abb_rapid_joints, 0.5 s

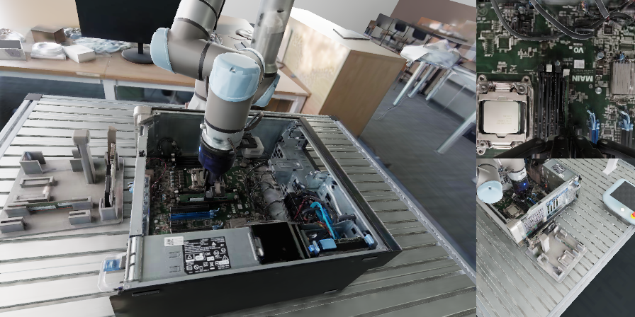R joints 63 -87 133 -136 -91 63, 411 -61 52, 0 0 -100, 100 0 0, 3. Camera 774 -177 505, -70 31 -64, 22 95 22
MoveAbsJ [63.0,-87.2,132.8,-135.7,-90.5,63.1], vmax, fine, tool0;
g_MoveTo 2.6;

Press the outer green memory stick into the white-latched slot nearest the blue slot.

MoveAbsJ [62.9,-87.5,132.7,-135.4,-90.5,63.2], vmax, fine, tool0;
g_MoveTo 12.7;
